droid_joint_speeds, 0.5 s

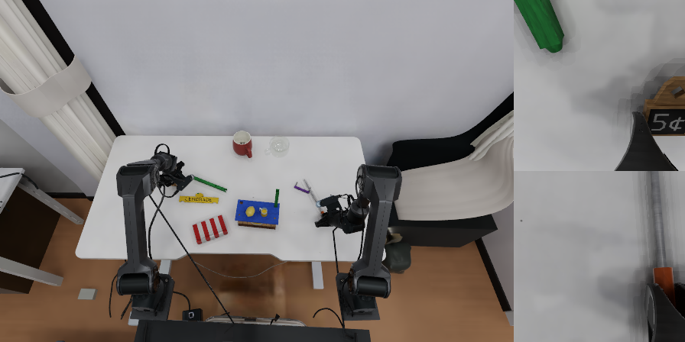R joints -7 138 -32 -21 -43 -9, 310 -285 14, 47 19 -86, 38 -93 0, 11. L joints 5 145 -90 22 30 111, 469 367 25, 16 20 -97, -80 60 -1, 33. Camera -135 -16 1090, 52 1 -85, 1 -100 -1

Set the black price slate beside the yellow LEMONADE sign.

[0.00, 0.00, 0.00, 0.00, 0.00, 0.00, 1.00, 0.00, 0.02, -0.01, 0.00, -0.01, 0.00, 1.00]
